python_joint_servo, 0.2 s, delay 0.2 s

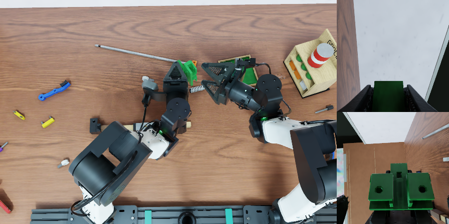R joints 13 102 35 60 -45 87, 387 -48 177, 55 83 -9, -6 -6 -100, 93. L joints -42 111 41 65 -40 -98, 415 34 165, 100 -2 -6, 6 7 100, 26. Camera 22 31 905, 33 3 -94, 0 -100 -4
right.servo_j([0.231, 1.779, 0.619, 1.056, -0.781, 1.519])
right.gripper.move(0.093)
left.servo_j([-0.728, 1.930, 0.712, 1.130, -0.690, -1.712])
left.gripper.move(0.026)

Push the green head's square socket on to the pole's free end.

right.servo_j([0.248, 1.800, 0.628, 1.065, -0.790, 1.518])
right.gripper.move(0.094)
left.servo_j([-0.729, 1.926, 0.704, 1.133, -0.685, -1.714])
left.gripper.move(0.000)
